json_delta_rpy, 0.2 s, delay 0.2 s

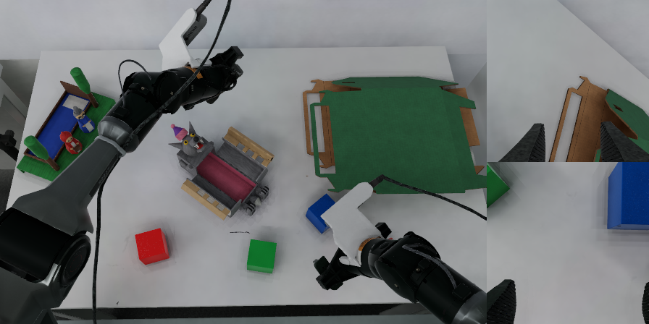R 179 -155 89, 29 24 -93, 64 -77 0, 75. L 480 32 189, 58 -46 -68, 28 -66 69, 35. Camera 4 -3 850, 42 1 -91, 0 -100 -1

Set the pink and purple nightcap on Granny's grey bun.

{"right": {"grip": 0.81}, "left": {"position": {"x": -12.2, "y": 22.1, "z": -11.6}, "rotation": {"roll": 5.7, "pitch": 5.6, "yaw": 3.8}, "grip": 0.37}}
